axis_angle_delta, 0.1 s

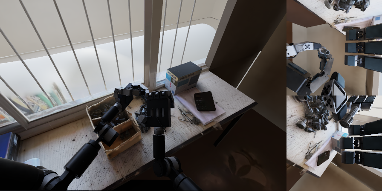R 518 -81 223, 53 -38 -76, -52 56 -64, 12, tips -111 -70 127, -103 -103 121, -64 -102 118, -43 -121 112. L 581 -15 258, -44 -88 16, 66 -44 -62, 32, tips -113 68 129, -101 104 130, -79 124 128, -55 142 121. Base. Camera 40 1 779, 71 0 -71, 0 -100 0

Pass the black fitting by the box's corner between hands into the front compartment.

right position: 0.2 0.0 0.2; rotation: -0.15 -0.78 -0.61 0.6; gripper: 1.0; thumb: 0.0 0.0 0.0; index: 0.0 0.0 0.0; middle: 0.0 -0.1 0.0; ring: 0.0 -0.1 0.0
left position: -0.2 -0.1 -0.1; gripper: 3.2; thumb: 0.0 0.1 0.0; index: 0.0 0.0 0.0; middle: 0.0 0.0 0.0; ring: 0.0 0.0 0.0
base: 0.0 0.0 0.0
